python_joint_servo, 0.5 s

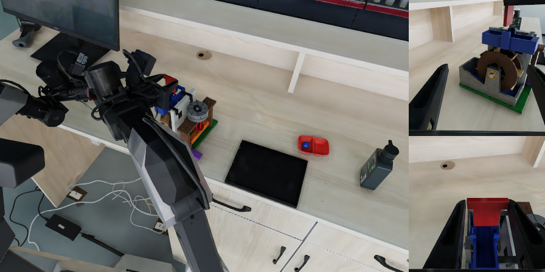R joints 46 116 -93 8 -64 26, 417 -132 198, 91 -37 -20, -37 -93 2, 39. L joints -23 137 -78 -73 -54 -12, 440 0 138, 19 -97 17, -98 -19 1, 80. Camera -140 -330 704, 62 11 -78, 20 -98 2
right.servo_j([0.794, 2.019, -1.617, 0.143, -1.115, 0.452])
right.gripper.move(0.039)
left.servo_j([-0.407, 2.391, -1.367, -1.269, -0.949, -0.210])
left.gripper.move(0.080)

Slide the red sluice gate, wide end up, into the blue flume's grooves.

right.servo_j([0.809, 2.006, -1.565, 0.074, -1.140, 0.419])
right.gripper.move(0.028)
